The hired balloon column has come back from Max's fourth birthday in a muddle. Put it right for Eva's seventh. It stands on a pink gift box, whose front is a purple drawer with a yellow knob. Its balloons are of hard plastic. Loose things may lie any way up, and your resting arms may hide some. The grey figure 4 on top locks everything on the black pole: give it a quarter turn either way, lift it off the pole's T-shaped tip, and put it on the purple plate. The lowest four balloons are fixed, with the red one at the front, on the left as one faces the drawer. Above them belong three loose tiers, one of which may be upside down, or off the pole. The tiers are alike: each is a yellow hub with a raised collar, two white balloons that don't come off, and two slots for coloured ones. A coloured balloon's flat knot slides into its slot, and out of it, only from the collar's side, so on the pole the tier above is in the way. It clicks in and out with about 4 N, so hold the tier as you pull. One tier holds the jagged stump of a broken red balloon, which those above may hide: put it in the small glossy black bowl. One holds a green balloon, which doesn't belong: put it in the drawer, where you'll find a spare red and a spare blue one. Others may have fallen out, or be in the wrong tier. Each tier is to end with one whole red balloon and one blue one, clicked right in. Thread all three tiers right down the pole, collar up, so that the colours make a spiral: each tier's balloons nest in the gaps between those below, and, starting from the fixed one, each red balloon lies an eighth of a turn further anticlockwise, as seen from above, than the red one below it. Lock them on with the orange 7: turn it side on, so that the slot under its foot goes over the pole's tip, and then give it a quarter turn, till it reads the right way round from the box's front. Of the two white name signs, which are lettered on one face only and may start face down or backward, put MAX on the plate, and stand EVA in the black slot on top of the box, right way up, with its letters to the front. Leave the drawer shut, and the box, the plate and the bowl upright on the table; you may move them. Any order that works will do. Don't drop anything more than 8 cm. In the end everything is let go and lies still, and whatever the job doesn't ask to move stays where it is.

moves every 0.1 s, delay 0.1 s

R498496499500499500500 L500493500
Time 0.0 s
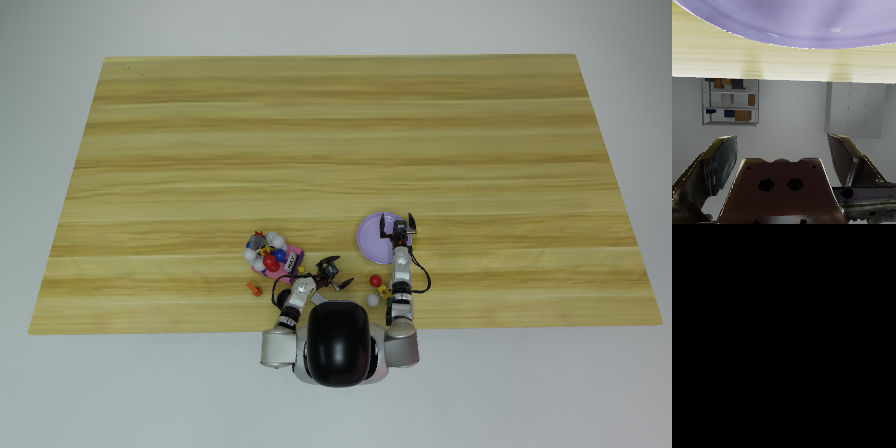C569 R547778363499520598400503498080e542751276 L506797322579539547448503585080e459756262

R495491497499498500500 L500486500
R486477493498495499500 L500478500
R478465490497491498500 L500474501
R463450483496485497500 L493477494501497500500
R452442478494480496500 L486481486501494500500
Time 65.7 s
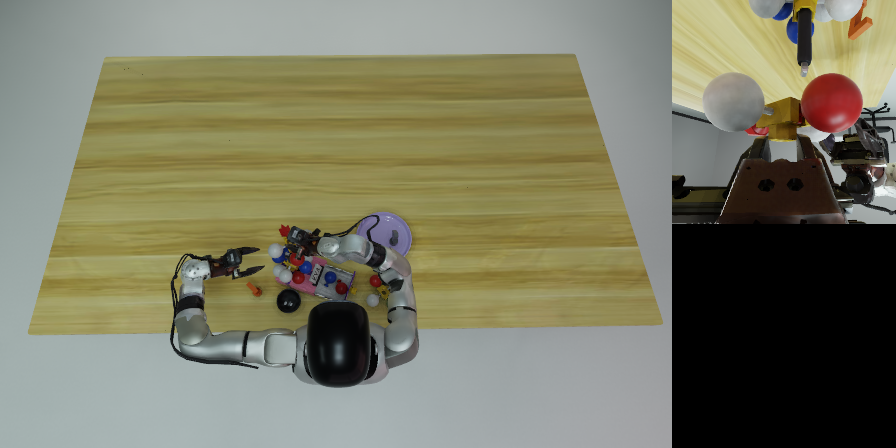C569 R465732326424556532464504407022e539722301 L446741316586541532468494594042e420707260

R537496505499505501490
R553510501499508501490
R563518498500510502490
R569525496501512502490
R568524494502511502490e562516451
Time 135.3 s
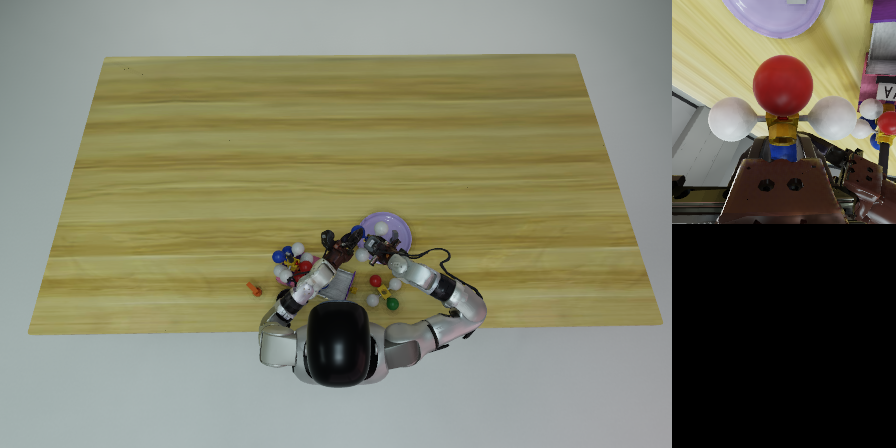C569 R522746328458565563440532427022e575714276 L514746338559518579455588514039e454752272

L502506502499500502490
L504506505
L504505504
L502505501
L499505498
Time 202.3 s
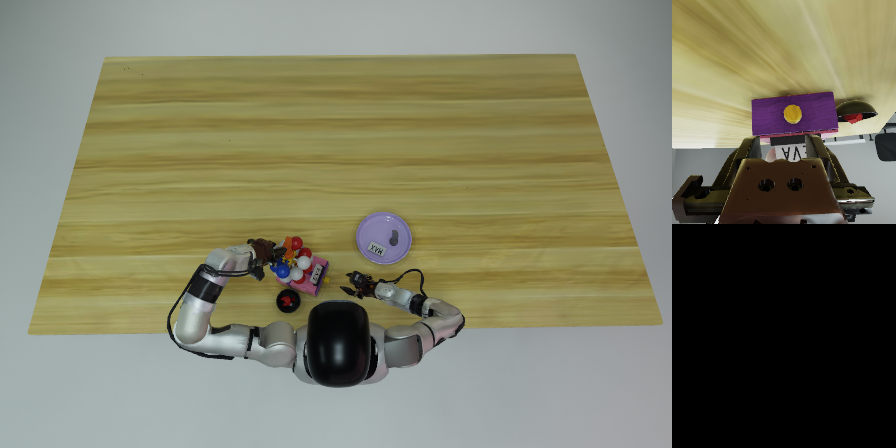C569 R502789308423554533456493410038e568736273 L460729320542582538586478453028e425688265

L479501491487507482500
L479508490487505483500
L483514491489503485500
L486515493492502488500
L493508497496501493500
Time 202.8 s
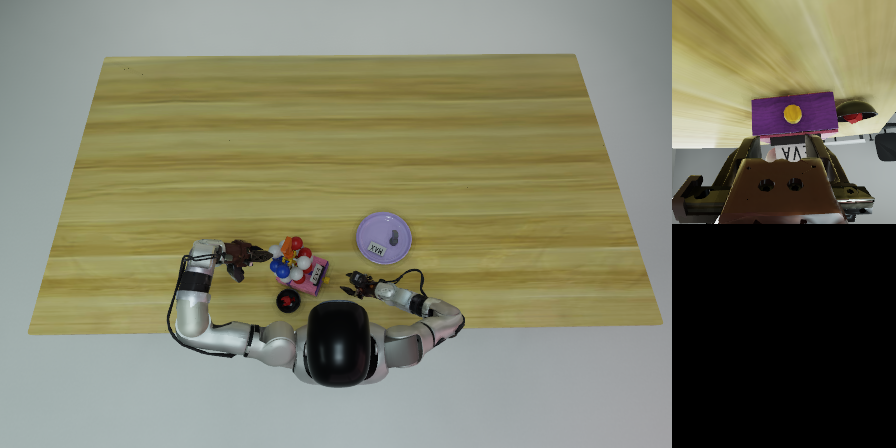C569 R502789308423554533456493410038e568736273 L452732315565574517572447455028e425689267

L498501500
L501498501
L501498501
L501498501
L501498501
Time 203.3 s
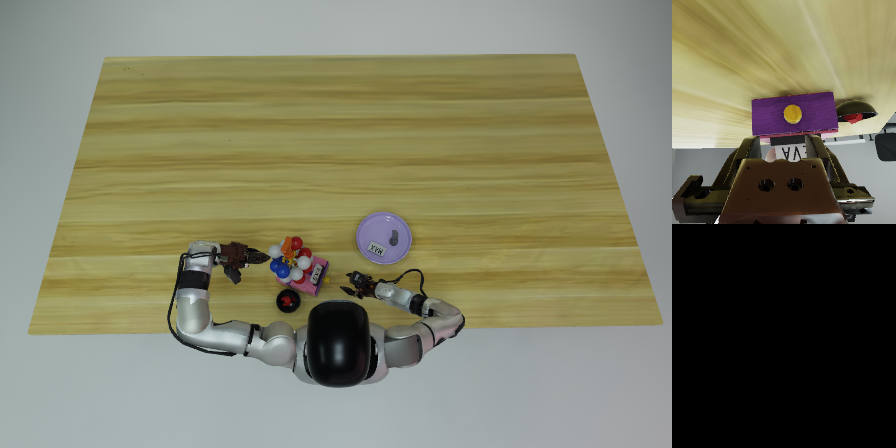C569 R502789308423554533456493410038e568736273 L450734315568571515570443457028e425690268

L501498501
L501498501
hold
hold
hold
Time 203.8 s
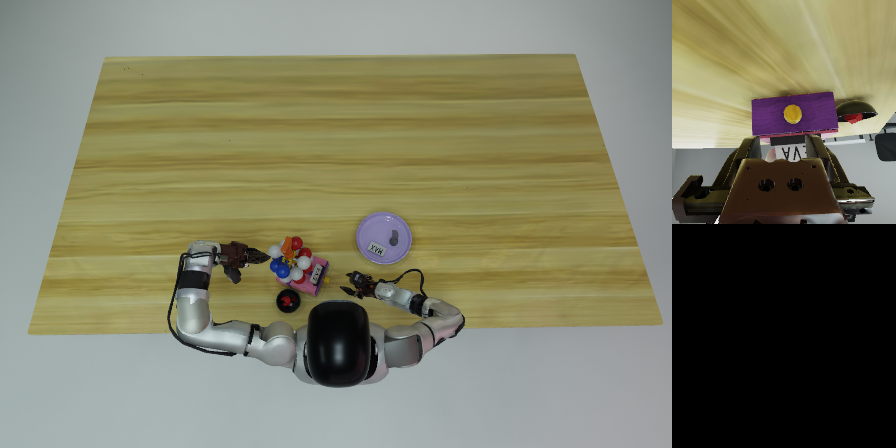C569 R502789308423554533456493410038e568736273 L451734315568571515569443456028e425690268

hold
hold
hold
hold
hold
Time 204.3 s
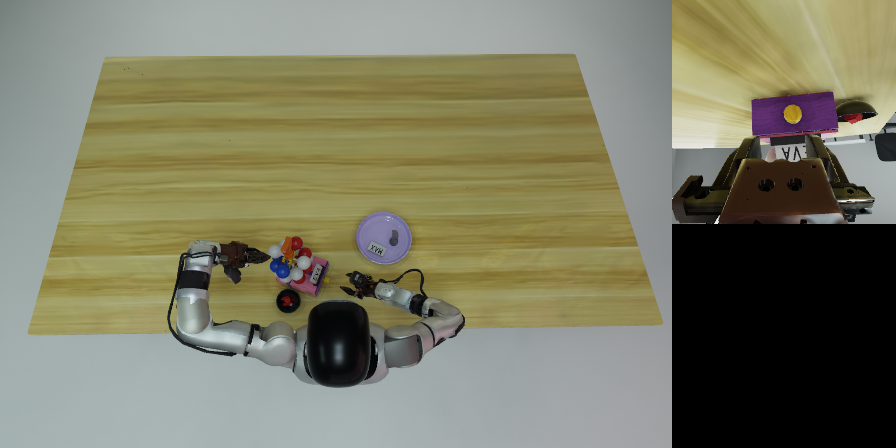C569 R502789308423554533456493410038e568736273 L451733315568571515569443456028e425690268

done
